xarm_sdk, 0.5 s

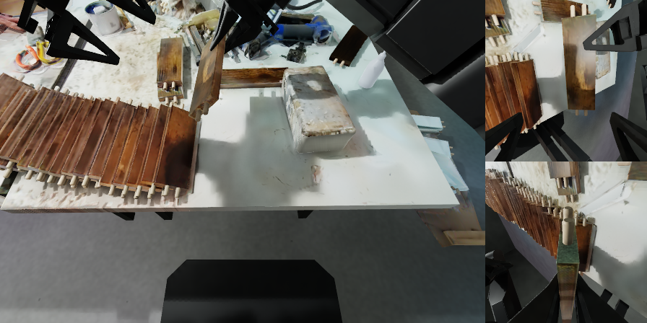R 581 70 154, -26 66 -70, -4 -73 -68, 14. L 504 181 217, 13 -62 -78, -6 -79 62, 95. Base. Camera 219 27 382, 50 0 -87, 0 -100 0
right.set_servo_cartesian([581.0, 70.1, 154.0, -135.8, 12.7, 8.9])
right.set_gripper_position(119)
left.set_servo_cartesian([504.2, 181.3, 216.7, 141.5, -8.0, 1.7])
left.set_gripper_position(808)
base.move(0.0, 0.0, 0.0)

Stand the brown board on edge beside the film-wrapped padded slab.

right.set_servo_cartesian([551.8, 47.0, 133.4, -154.0, 15.3, 4.7])
right.set_gripper_position(0)
left.set_servo_cartesian([510.5, 205.6, 215.7, 140.7, -7.5, 2.2])
left.set_gripper_position(823)
